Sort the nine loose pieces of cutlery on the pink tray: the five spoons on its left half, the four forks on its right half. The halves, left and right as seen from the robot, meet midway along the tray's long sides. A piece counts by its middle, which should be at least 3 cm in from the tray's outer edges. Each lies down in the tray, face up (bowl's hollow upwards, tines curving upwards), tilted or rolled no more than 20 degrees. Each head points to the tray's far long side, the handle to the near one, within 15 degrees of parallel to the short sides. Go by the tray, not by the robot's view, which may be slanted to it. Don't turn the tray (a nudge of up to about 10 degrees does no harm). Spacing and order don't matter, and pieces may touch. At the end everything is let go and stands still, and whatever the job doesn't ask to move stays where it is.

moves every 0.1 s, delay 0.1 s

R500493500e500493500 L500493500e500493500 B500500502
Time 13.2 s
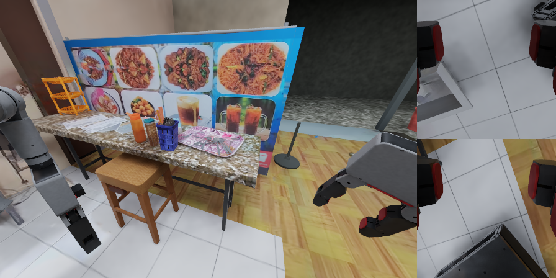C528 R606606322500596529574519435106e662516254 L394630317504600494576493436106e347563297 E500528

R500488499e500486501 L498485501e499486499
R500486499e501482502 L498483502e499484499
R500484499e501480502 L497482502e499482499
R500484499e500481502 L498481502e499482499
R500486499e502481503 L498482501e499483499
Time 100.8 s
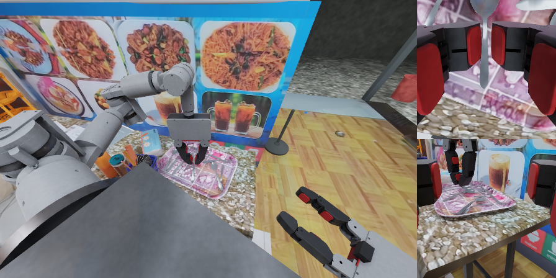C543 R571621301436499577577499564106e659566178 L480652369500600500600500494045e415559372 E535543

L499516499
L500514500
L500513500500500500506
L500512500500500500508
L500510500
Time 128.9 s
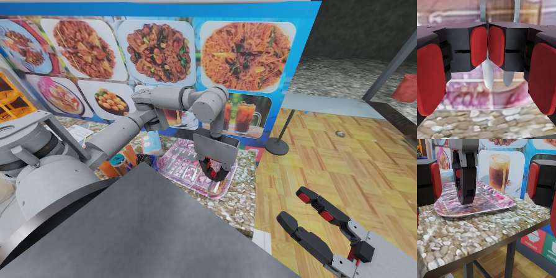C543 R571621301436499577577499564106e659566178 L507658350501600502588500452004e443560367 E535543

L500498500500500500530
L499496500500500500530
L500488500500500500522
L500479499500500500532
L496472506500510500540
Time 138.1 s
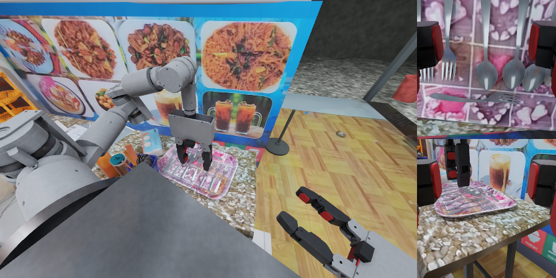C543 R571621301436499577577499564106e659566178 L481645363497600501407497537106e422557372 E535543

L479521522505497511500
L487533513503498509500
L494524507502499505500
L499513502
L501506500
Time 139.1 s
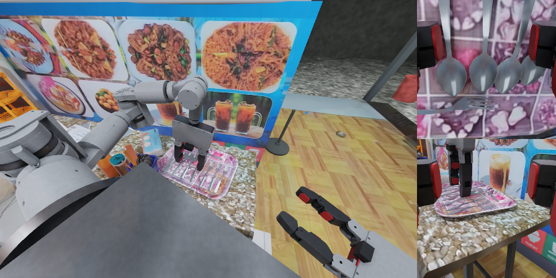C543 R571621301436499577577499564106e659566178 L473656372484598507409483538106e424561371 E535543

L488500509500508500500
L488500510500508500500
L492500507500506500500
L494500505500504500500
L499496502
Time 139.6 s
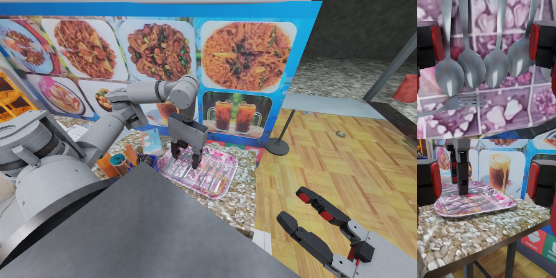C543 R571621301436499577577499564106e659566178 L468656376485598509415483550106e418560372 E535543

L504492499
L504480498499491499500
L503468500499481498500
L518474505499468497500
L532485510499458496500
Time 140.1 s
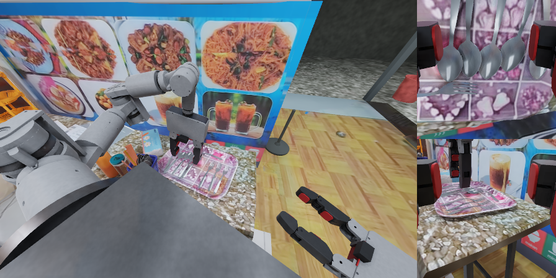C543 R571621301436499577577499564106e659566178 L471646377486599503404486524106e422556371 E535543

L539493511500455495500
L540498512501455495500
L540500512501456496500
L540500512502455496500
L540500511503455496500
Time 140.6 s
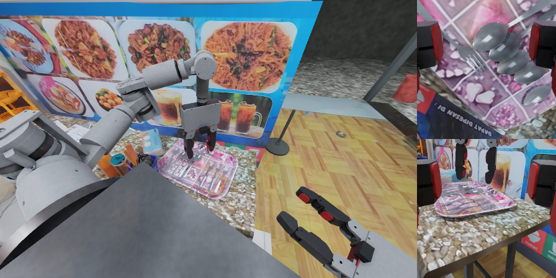C543 R571621301436499577577499563106e659566178 L492645383495600497419494442106e434552369 E535543

L540499512503456497500
L531499509503466498500
L522500506503475499500
L512500503501487499500
L503500501
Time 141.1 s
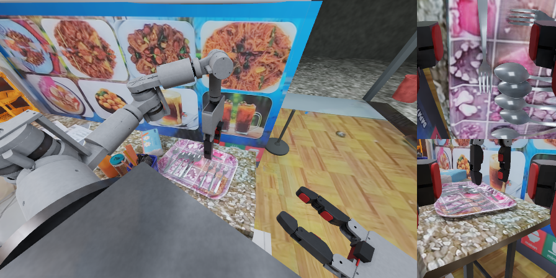C543 R571621300437499577577499563106e659566177 L507645387500600500462500408106e443550367 E535543

hold
hold
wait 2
L493506503500500500471
L485511506500501500471
L483512506500500500480
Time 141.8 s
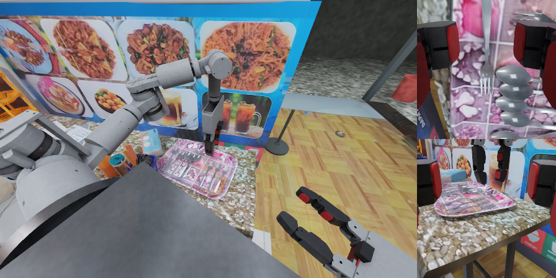C543 R571621300437499577577499563106e659566178 L504646389500600500461500408072e441551368 E535543

L484512506500500500485
L489513504500500500508
L491514503500500500487
L495515502500500500508
L498517501
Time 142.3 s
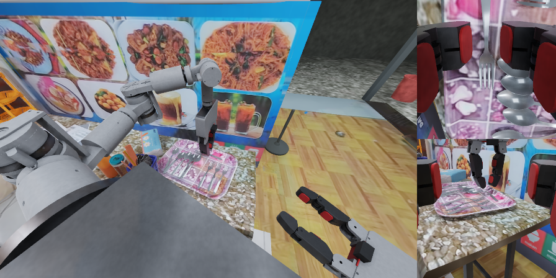C543 R571621301436499577577499564106e659566178 L498653391500600500461500408044e435555370 E535543

L499515501
L500513500
L500511500500500500513
L500510500
L500508500
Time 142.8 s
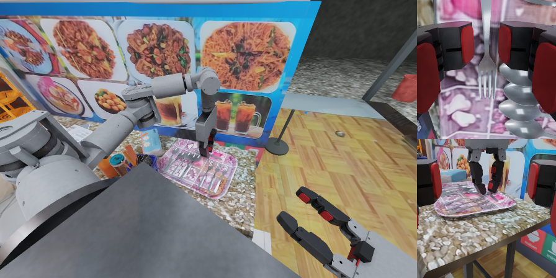C543 R571621301436499577577499564106e659566178 L498660391500600500461500408019e434559370 E535543

L500505500500500500512
L500503500500500500467
L500501500500500500464
hold
hold
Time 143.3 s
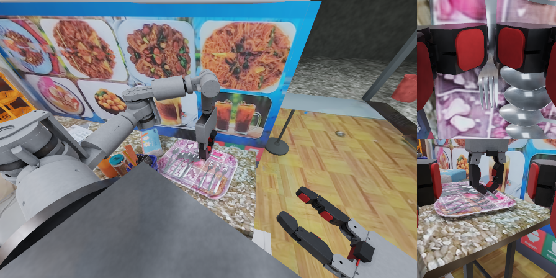C543 R571621301436499577577499564106e659566178 L498662391500600500461500408002e434560370 E535543

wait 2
L500498500
L500497500
L500489500
L500481500
L497477490
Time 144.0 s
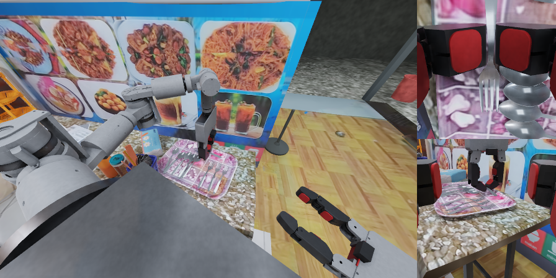C543 R571621301436499577577499564106e659566178 L498658391500600500461500408002e433558370 E535543

L494476478
L496486486
L499496497
hold
hold
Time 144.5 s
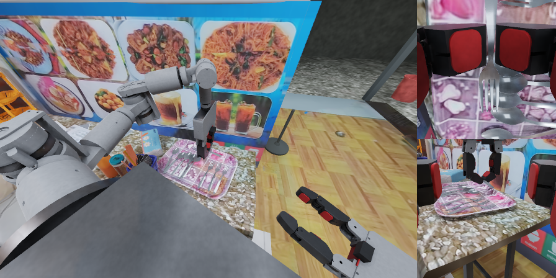C543 R571621301436499577577499564106e659566178 L497651386500600500461500408002e431555370 E535543

hold
L498500494500511500506
L497499488500523500500
L495498482500536500500
L494498478500545500500
L493498476500547500500
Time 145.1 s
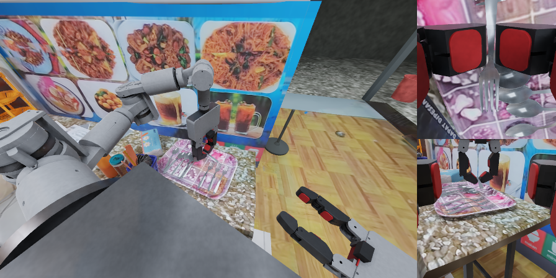C543 R571621301436499577577499564106e659566178 L495651379500600500421500438002e429556371 E535543

L492497476500547500500
L493497477500547500500
L493498476500547500500
L493504478500547500500
L494509480500547500500
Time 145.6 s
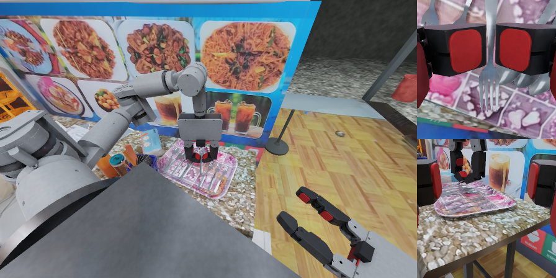C543 R571621301436499577577499564106e659566178 L491650366500600500403500524002e426558371 E535543

L496518488500528500500
L499525496500509500500
L499516499
L500504500
hold
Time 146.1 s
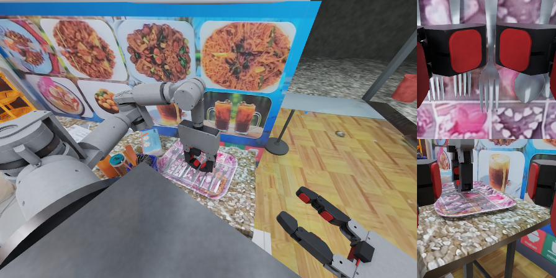C543 R571621301436499577577499564106e659566178 L490658362500600499412500548002e424563371 E535543

hold
hold
L500500500500500500514
L500501500500500500505
L500500500500500500510
L500499500500500500510
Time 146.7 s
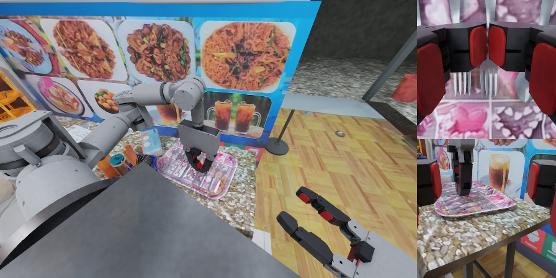C543 R571621301436499577577499564106e659566178 L490658362500600500412500548010e424563371 E535543

L500498500500500500526
L500497500500500500528
L500488500500500500522
L500479500500500500530
L490471502500502500540
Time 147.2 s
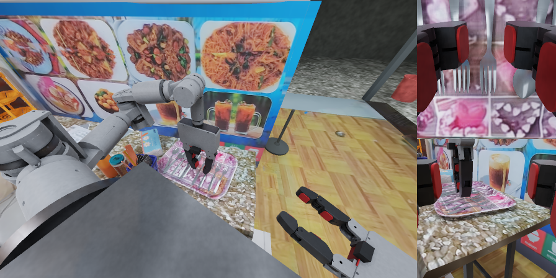C543 R571621301436499577577499564106e659566178 L490653363500600500412500548042e421561371 E535543

L480466504500504500540
L459480509500505500526
L441494514500505500530
L447500512500504501508
L462500509
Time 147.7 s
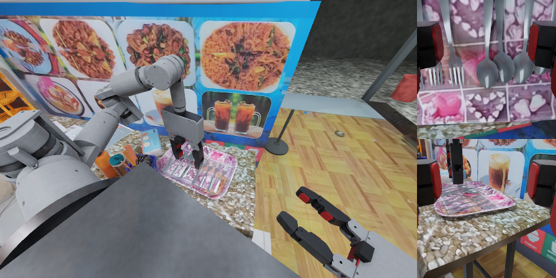C543 R571621301436499577577499564106e659566178 L468644368500600500416500555106e408558371 E535543

L481500504
L494500501
hold
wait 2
L512502498498500497500
L524504496497499495500
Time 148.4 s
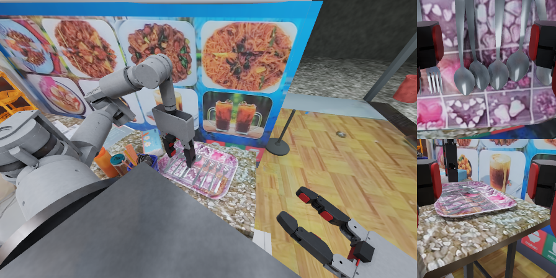C543 R571621301436499577577499564106e659566178 L466645368501600499417502556106e402560370 E535543

L537508495495498492500
L546512494494497490500
L529519496496497493500
L509526498497499496500
L501520500
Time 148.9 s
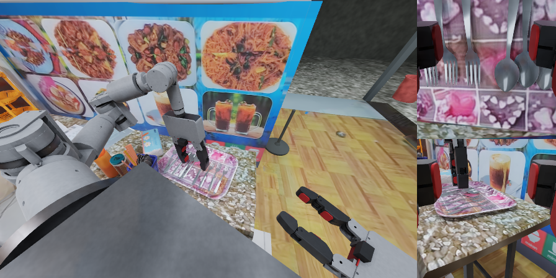C543 R571621300437499577577499563106e659566178 L481653366514599491416517552106e402565370 E535543

L500512499
L500506500
L500503500
L497501501
L494500503
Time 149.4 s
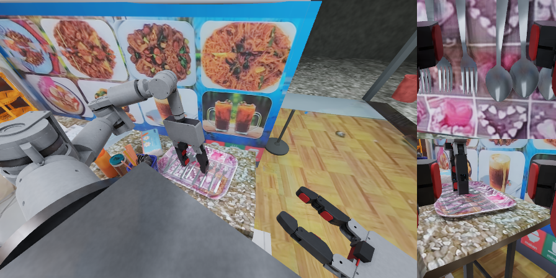C543 R571621301436499577577499564106e659566178 L481656366515598491416517552106e400568369 E535543

L494500504
L494500503
L497500501
hold
hold
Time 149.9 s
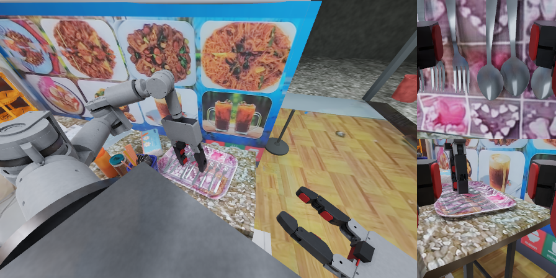C543 R571621301436499577577499564106e659566178 L479656368515598491416517551106e398567369 E535543

hold
L502497500
L503494498
L504485497
L504476498
L505466499498486502500
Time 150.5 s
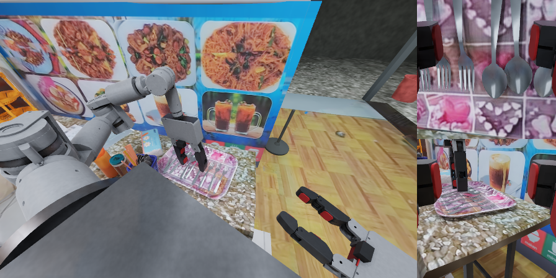C543 R571621301436499577577499564106e659566178 L480651366514599491416517552106e402564369 E535543

L506457501496473505500
L509448501494466506500
L513441501493462506500
L514439501492461504500
L514439502492461503500
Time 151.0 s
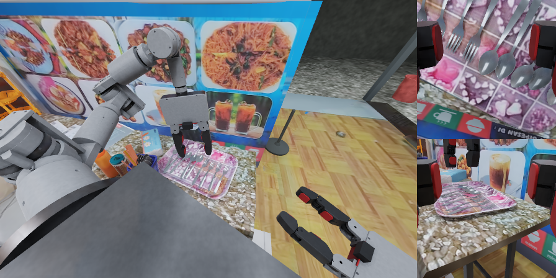C543 R571621300437499577577499563106e659566177 L486623367512598487401511489106e413548371 E535543

L513440501491461502500
L515439501490461500500
L514440501490462498500
L514439501491462497500
L511452501493470497500
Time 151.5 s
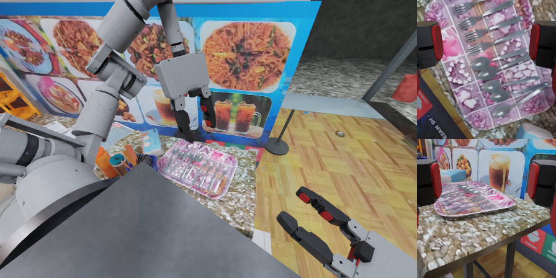C543 R571621301436499577577499564106e659566178 L493591368524595482435502424106e419530367 E535543

L508464501496477497500
L504482500498488499500
L501495499
hold
hold
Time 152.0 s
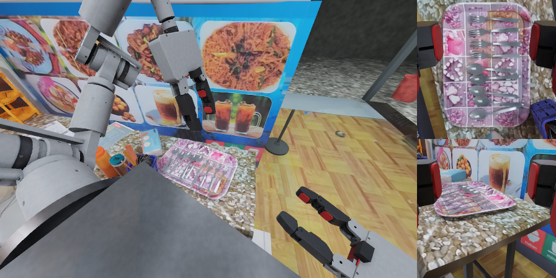C543 R571621301436499577577499564106e659566178 L495581368530594484452500412106e418524364 E535543

hold
hold
hold
hold
hold
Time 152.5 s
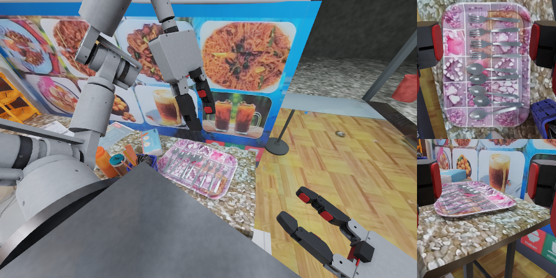C543 R571621301436499577577499564106e659566178 L495581368530594484452500412106e418524364 E535543

hold
hold
hold
hold
hold
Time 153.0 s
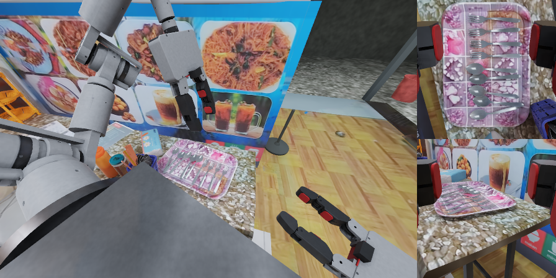C543 R571621301436499577577499564106e659566178 L495581368530594484452500412106e418524364 E535543

done
